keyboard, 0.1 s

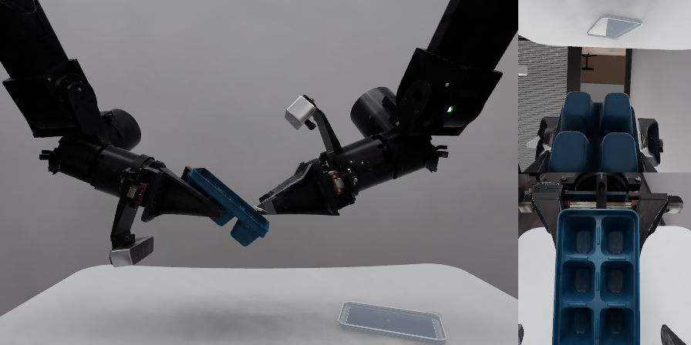R 12 52 393, -94 35 2, 3 2 100, 88. L -54 56 398, 93 36 -4, 4 2 100, 54. Camera 204, 0 4 100, 100 1 0

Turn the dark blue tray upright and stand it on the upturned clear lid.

R> a4 f1 L> x18
